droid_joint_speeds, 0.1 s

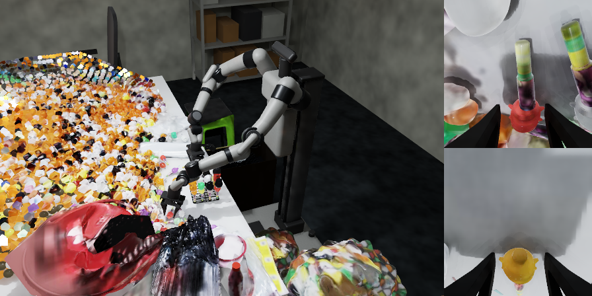R joints -53 38 -76 -89 -66 -35 -46, 413 -117 13, 15 1 -99, -7 100 0, 46. L joints -41 10 -23 -42 -77 -15 -57, 630 213 19, 29 14 -95, -84 50 -18, 40. Camera 868 1480 1242, -30 -77 -56, -93 36 0

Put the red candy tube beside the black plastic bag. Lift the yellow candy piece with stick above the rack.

[0.00, 0.00, 0.00, 0.00, 0.00, 0.00, 0.00, 0.48, 0.02, 0.11, -0.25, -0.15, 0.21, 0.14, 0.01, 0.56]
